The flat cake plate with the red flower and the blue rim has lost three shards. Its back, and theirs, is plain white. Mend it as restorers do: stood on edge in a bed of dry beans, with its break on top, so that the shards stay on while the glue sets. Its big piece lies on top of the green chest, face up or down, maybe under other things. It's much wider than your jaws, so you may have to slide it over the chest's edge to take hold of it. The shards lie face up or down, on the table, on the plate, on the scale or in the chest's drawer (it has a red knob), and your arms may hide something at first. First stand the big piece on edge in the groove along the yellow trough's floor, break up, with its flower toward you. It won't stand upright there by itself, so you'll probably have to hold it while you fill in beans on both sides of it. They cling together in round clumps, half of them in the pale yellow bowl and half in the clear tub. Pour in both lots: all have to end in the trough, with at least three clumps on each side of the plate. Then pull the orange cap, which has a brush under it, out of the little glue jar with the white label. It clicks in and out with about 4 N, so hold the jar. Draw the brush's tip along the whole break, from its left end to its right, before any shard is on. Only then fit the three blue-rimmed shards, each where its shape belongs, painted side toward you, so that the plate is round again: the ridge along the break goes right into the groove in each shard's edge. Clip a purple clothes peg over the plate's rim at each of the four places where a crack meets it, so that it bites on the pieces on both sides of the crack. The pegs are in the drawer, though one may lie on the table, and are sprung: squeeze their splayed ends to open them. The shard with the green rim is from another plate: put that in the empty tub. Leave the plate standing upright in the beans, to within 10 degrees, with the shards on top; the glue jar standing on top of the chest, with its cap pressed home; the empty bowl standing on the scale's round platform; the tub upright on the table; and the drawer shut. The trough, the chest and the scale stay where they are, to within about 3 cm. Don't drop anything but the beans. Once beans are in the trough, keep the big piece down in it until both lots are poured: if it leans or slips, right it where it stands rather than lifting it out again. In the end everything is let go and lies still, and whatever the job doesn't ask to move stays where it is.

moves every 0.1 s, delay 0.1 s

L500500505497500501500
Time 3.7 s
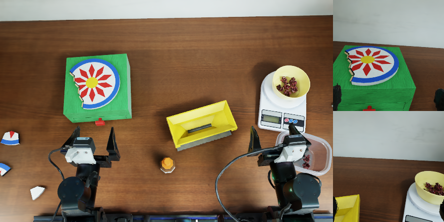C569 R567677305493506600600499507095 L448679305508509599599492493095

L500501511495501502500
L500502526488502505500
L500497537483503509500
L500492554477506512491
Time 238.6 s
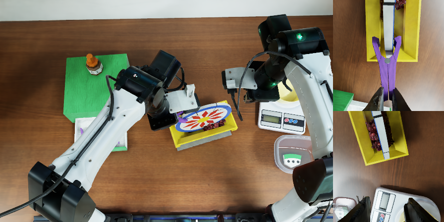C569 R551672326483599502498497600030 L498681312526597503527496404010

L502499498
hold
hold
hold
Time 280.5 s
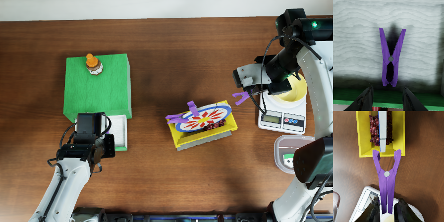C569 R556674330473596497476497597012 L445713304498594535600499508031

R496511491498499497500 L501498516503503499500
R499504492499500497500 L500496513503501499500
R503500493500502497500 L499493513504500499500
R503499494500502497500 L499493512503499499500
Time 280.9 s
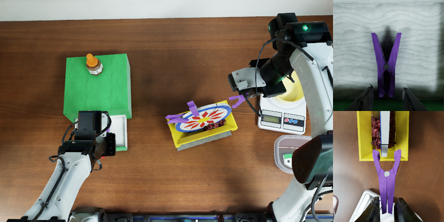C569 R554678330474596495474498597012 L446715305500594534600499504031

R503499494500502497500 L499494511503499499500
R504498494500501497500 L499494511503499499500
R503498495 L500494510503499499500
R502498497 L500495507
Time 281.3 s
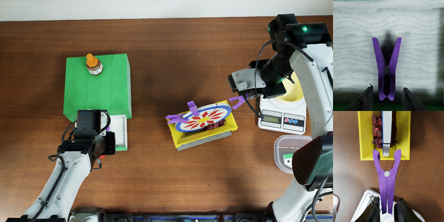C569 R554678329475597495475499597012 L446715307500594535600498505031

R501499498 L500497504
L500499502
hold
hold
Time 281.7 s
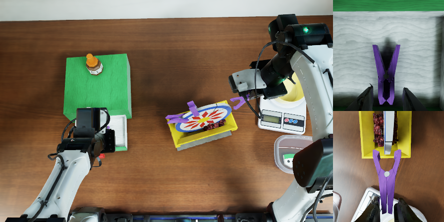C569 R555677328476597495475499597012 L446714308500593536600498505031

hold
R497499500
R495498500501501501500
R491500500500500500500
R490502498
R492502500
R494503500499500500500
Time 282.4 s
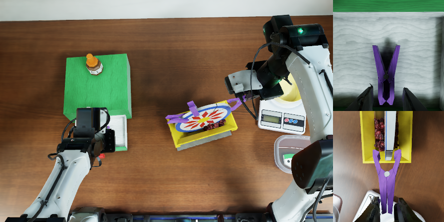C569 R552677327476597494474499597012 L446714308500593536600498505031

R495504501498500500500
R493505501
R494505501
R494507501497500499500
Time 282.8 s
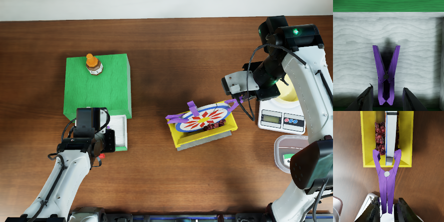C569 R550678327477597494474500597012 L446714308500593536600498505031

R494508501497500499500
R496508502
R498508503
R500508503
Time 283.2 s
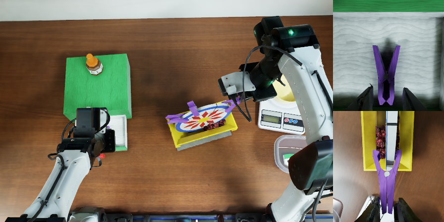C569 R548678327477597493473500596012 L446714308500593536600498505031

R500508503
R500508503
R500508503
R500506502
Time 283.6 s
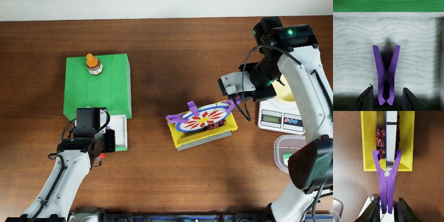C569 R548679327477597492474502596012 L446714308500593536600498505031

R500502502
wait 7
R500498501
hold
hold
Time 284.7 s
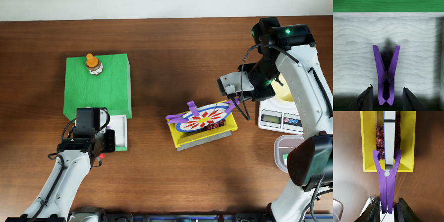C569 R548680327478597491474503596012 L446714308500593537600498505031

hold
hold
R500500500500500500529 L499501500
R500500500500500500529 L498502500499500501500
R500500500500500500515 L498506500
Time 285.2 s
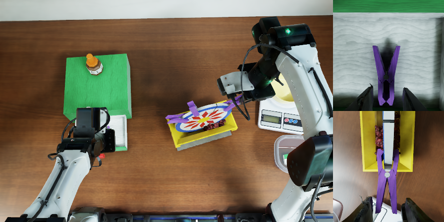C569 R548680327478597491474503596039 L446714308500593536600498505031

L498509500497500501500
L498512499496500501500
L498514498495500501500
R502497501501500499500 L498512499496500501500
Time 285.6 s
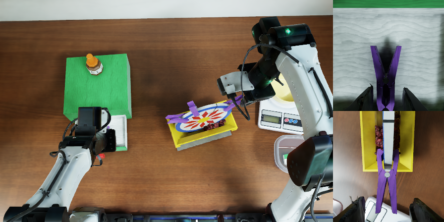C569 R548680327478597491474503596040 L446717308500594534600498505031

R504494501503501498500 L499511499497500501500
R508489502506501496500 L499506500
R510486502507501495500 L499503499
R511482502509501495500 L499502498
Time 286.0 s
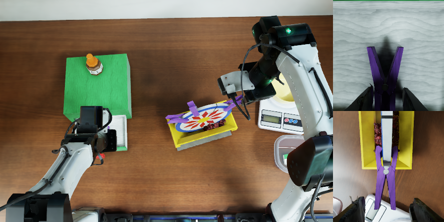C569 R549679328480598492474502597040 L446720309500595531600498505031

R509481502509501496500 L499501499
R508480501507502498500 L499501499
R508481501506501499500 L499501499
R508482500505501499500 L499501499
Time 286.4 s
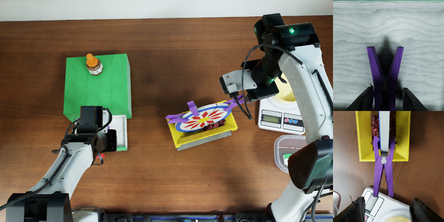C569 R551677329483599497474498597040 L446720309500595531600498505031

R508482499504501499500 L499501499
R510482498503501499500
R510485498
R508490498
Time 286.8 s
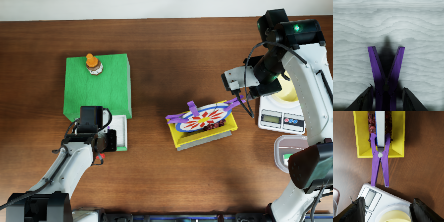C569 R552673330483599500475496597040 L446720309500595531600498505031

R506493497
R505493497
R505493497
R505494497
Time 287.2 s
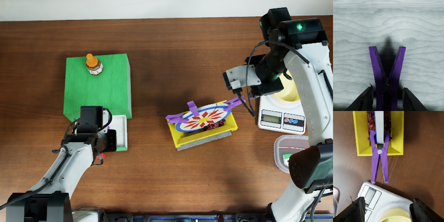C569 R552673330484599500475496597040 L445720309500595531600499505031

R504495498
R502495498
R501495497
R501496498
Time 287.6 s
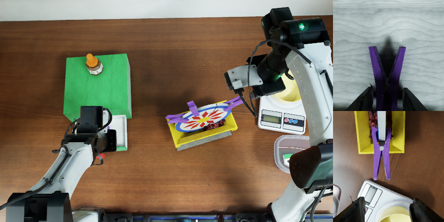C569 R553672330484599500475496597040 L445720309499595531600499505031

R500497499
hold
hold
hold
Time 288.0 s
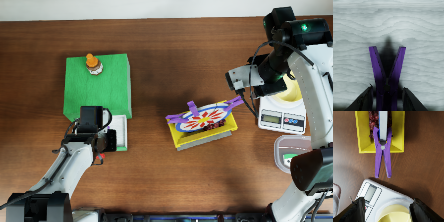C569 R554671329484599502475494597040 L445720309499595531600499505031

hold
L500500499499500500482
L500500499499500500482
L500500500500500500492
hold
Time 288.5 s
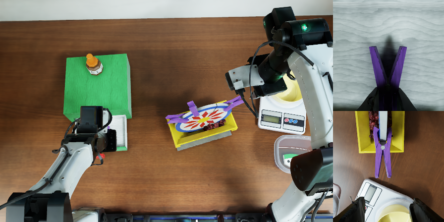C569 R554671329484599502475494597040 L445720308499595531600499505018

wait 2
L500493499502500500506
L500486499504500500500
L500472500505500500500
L500461501507500500500
L500466506507500500500
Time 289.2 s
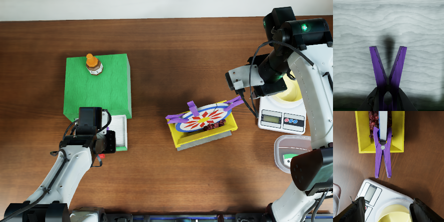C569 R554671329484599502475494597040 L445717306499595531600499505018

L500475510507500500500
L512486500502498498500
L524489492499497497500
L545488485498493497500
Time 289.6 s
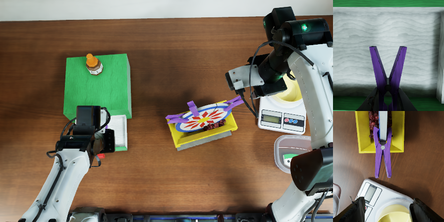C569 R554671329484599502475494597040 L447712306500595532600498505018

L558486481498488497500
L563492478499484497500
L561499479501479498500
L559511477502478500500
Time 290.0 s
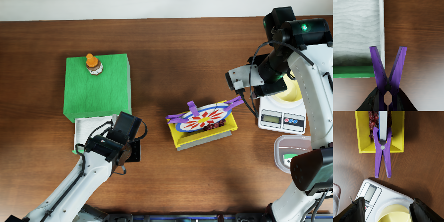C569 R554671329484599502475494597040 L471711296501597525600497506018

L558519476504477501500
L546521482506479500500
L537520490508481498500
L520515499507485498500
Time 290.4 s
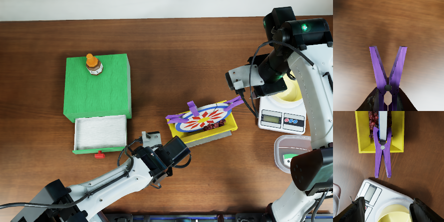C569 R554671329484599502475494597040 L486719287495597525599501516018

L509511503506489499500
L503504505505493499500
L501501503503496500500
hold
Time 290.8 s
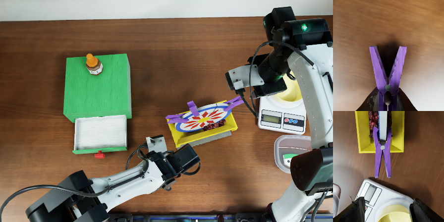C569 R554671329484599502475494597040 L490722287494596528597499526017

hold
hold
hold
L500499501502500500530
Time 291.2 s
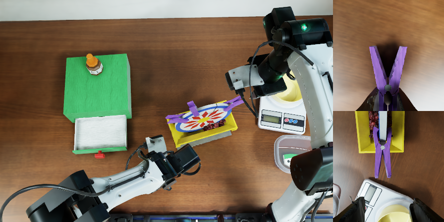C569 R554671329484599501475495597040 L490723287493596529596499527017

L500499501501500500530
L500500501501500500515
hold
hold
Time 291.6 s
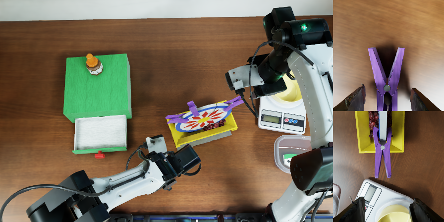C569 R554671329484599501475495597040 L490722287493595530596498527047

hold
L499494501495500498500
L499487503490500497500
L500486507479500493500
L504489512471501488500
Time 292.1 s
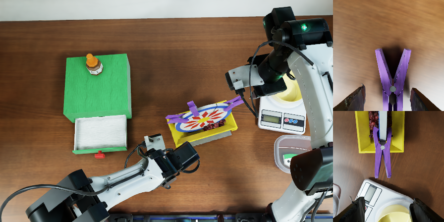C569 R554671329484599501475495597040 L488721288492597524596501529047

L506495512464503484500
L507500507460505482500
L509500506460506480500
L512498508461505478500
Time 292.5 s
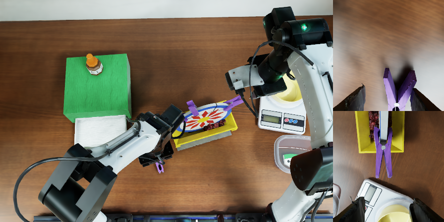C569 R554671329484599501475495597040 L485720293498599488594506533047

L513501507471504479500
L514504506481503481500
L512504501490503486500
L510504500494501490500
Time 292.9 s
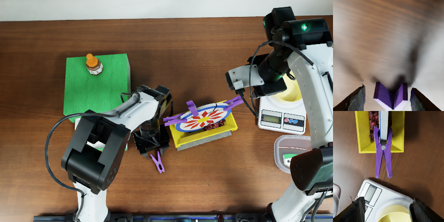C569 R554671329484599501475495597040 L486723296509590458596504529047

L507501500496500492500
L506500502497499494500
L505500502498499494500
L505499502498498495500
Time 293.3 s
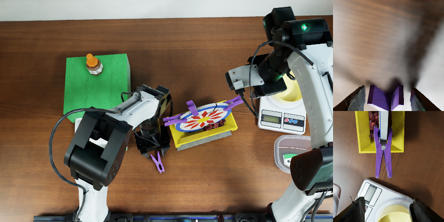C569 R554671329484599501475495597040 L487723295511590457596502527047

L504499502498498495500
L504499501498498495500
L504499502498499496500
L503499502
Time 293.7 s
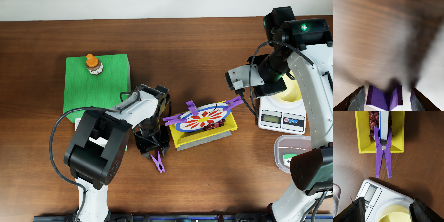C569 R554671329484599501475495597040 L487723295513589456596500528047

L502499502
hold
hold
hold
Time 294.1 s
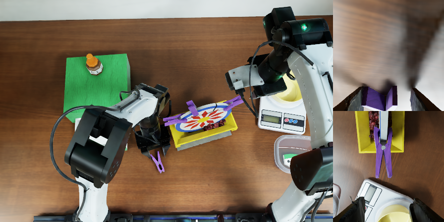C569 R554671329484599501475495597040 L488723296515588455596498529047

hold
R505500499501501500500 L500499500500500500461
R510501499501502500500 L500499500501500500461
R525501497503506499500 L500499500501500500483
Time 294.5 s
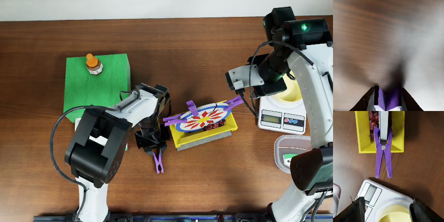C569 R554671329484599501475495597040 L488723296515588455596498528018

R538502495504510498500
R553499492506513496500
R561495491509515494500
R558494491509514494500 L499500500500500501506
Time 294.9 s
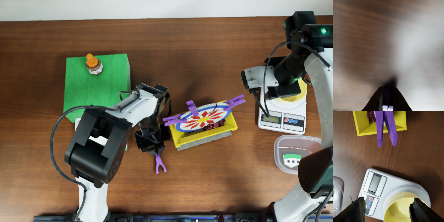C569 R567673330486599506488493599040 L488723296515588455596498529011

R551496490507512494500
R535498491505508495500 L499493500502499500500
R524498492503505496500 L499486500
R512497494503502497500 L498470499502499499500
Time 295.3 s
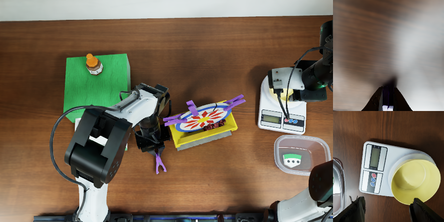C569 R582673328492599513502487599040 L488723296516588455596497528011

R506496495503500498500 L497457497501499498500
R503496495502500498500 L490446489496500487500
R503495495 L483441482490501476500
R503495495 L493444486501510475500
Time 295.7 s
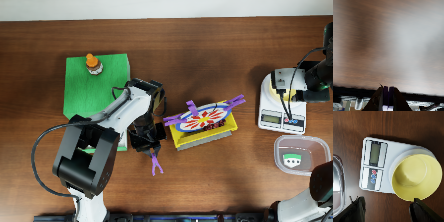C569 R584674328493599513502487599040 L484709292519585451595496530011

R503495495 L509450495518518476500
R502496495 L523451502533526482500
R502498497 L528450504541529487500
L530452509545528491500
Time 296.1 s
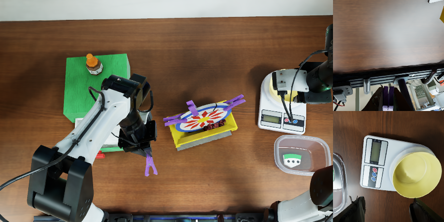C569 R584672327494599515502485599040 L485692290531588463595471512011

L526454512547526494500
L523455513548522495500
L521455514548520495500
L519457512547517495500
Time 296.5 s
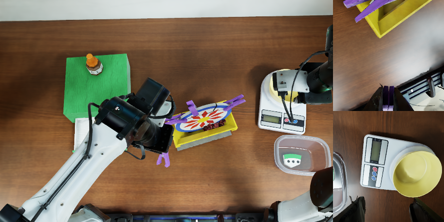C569 R585672327494599515502485599040 L497675294540592504587464467011

L517463509545515496500
L516467509543512496500
L516467510543510495500
L517467510542507493500
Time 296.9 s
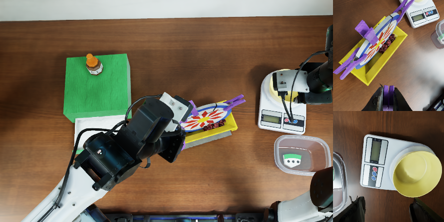C569 R585672327494599515502485599040 L507658298557570542574477437011

L517468509540506491500
L519478512533506495500
L521488516527507500500
L528506523515512510500
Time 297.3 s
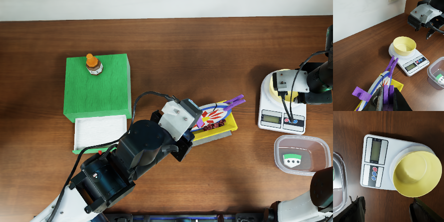C569 R585672327494599515502485599040 L514642302571533562567495426011

L534520528506517518500
L542528535495525523500
L546526537487531524500
L546523534484532517500
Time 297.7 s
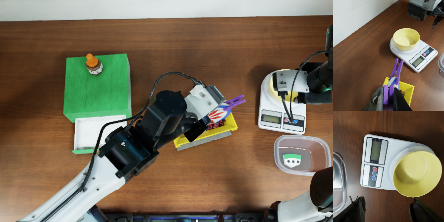C569 R585672327494599515502485599040 L524652314570550550555507417011

L544524529483531510500
L528519513490523502500
L515514502497515497500
L507503493500510496500
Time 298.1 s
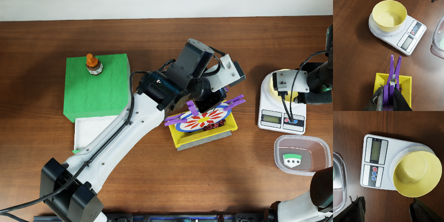C569 R585672327494599515502485599040 L534662324570568522533496406011

L504503493500506498500
L501504494499504499500
L500505496499503500500
L500505496
